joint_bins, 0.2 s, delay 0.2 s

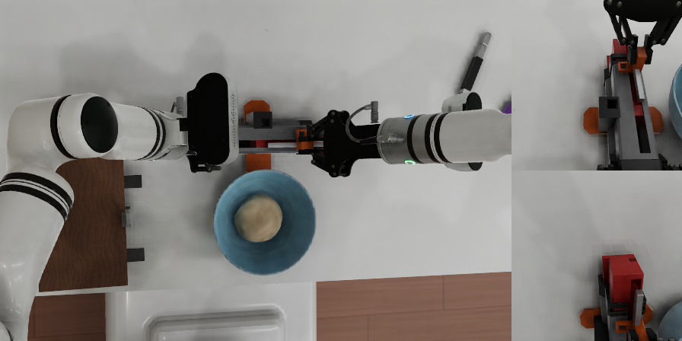R joints 67 91 0 56 -32 32 94, 336 -45 87, -2 49 -87, -100 -4 0, 11. L joints -44 -104 132 38 -103 -52 93, 342 79 45, 2 -54 -84, -100 -3 0, 44. Camera 303 205 854, 0 -22 -98, 1 -98 22

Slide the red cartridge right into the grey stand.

133 134 127 125 129 126 133 0 128 128 128 128 128 128 128 0
